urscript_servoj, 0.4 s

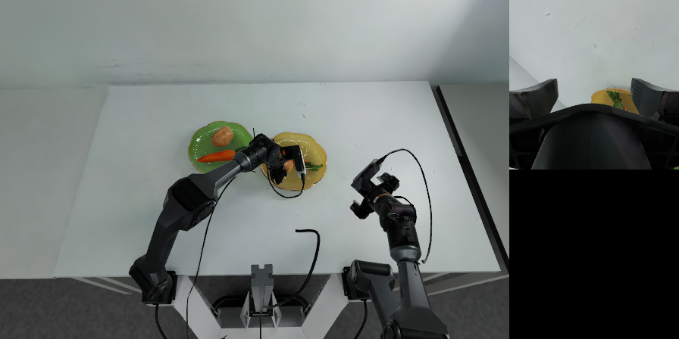R joints -9 49 -30 1 37 -55, 227 -326 169, 61 -9 -79, -54 67 -50, 89. L joints -44 127 -104 -2 51 40, 369 -77 75, 24 -24 -94, 97 14 21, 54. Camera -138 2 988, 48 1 -88, -2 -100 -2
servoj([-0.1565, 0.8493, -0.5292, 0.0137, 0.6516, -0.9518]) # right
rq_move(33) # right
servoj([-0.7695, 2.2085, -1.8139, -0.0381, 0.8845, 0.6975]) # left
rq_move(120) # left

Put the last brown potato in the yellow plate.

servoj([-0.1895, 0.8424, -0.5286, 0.0124, 0.6761, -0.9266]) # right
rq_move(29) # right
servoj([-0.7798, 2.3040, -1.8118, -0.0337, 0.7498, 0.6678]) # left
rq_move(224) # left
